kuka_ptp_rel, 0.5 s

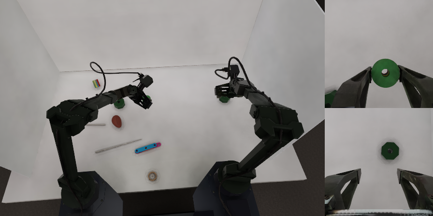R joints -12 2 34 5 28 -13, 401 -367 139, 43 -4 -90, -5 -100 2, 68. L joints -26 23 17 -31 24 48, 426 31 99, 33 -39 -86, -76 -65 1, 44. Camera -146 -17 960, 51 -3 -86, -8 -100 -1

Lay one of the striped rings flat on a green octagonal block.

R: PTP_REL {A1 -2.25, A2 16.30, A3 -13.27, A4 -1.17, A5 5.56, A6 0.96}
L: PTP_REL {A1 14.37, A2 -0.08, A3 2.11, A4 -2.11, A5 -1.28, A6 3.40}
L: GRIP(31.7)
